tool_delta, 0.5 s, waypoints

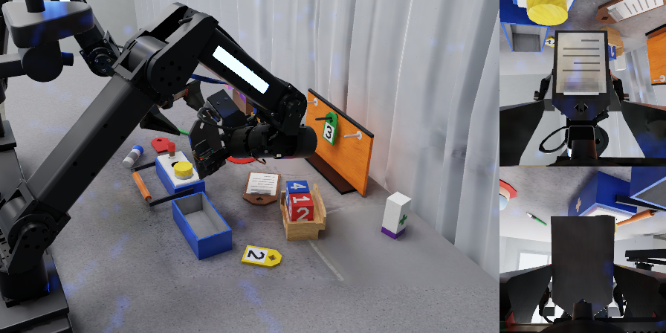R -77 485 860, -66 40 64, -66 9 -74, 72. L -114 448 891, 72 35 -60, 66 -9 74, 82. Camera 611, 0 53 85, 100 0 0

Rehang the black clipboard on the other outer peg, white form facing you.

R500500500500500500490 L502500528500499500501
